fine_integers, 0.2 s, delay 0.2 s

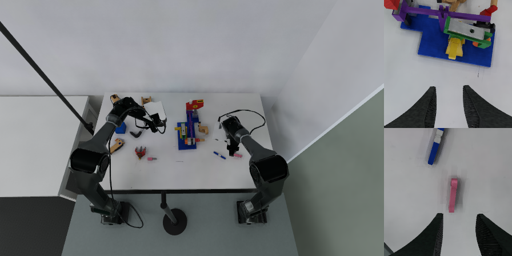R 282 -257 92, -2 -24 -97, 97 -22 3, 35. L 374 104 173, 19 -50 -85, -95 -30 -4, 30. Camera -120 -36 980, 50 -1 -87, 0 -100 1
28217,-25651,9219,23116,18404,-2474,3507,37382,10408,17339,22207,-16447,6670,2964

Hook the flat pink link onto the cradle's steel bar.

28341,-25599,7205,23918,18168,-2339,3378,37387,10409,17280,22202,-16451,6671,3006
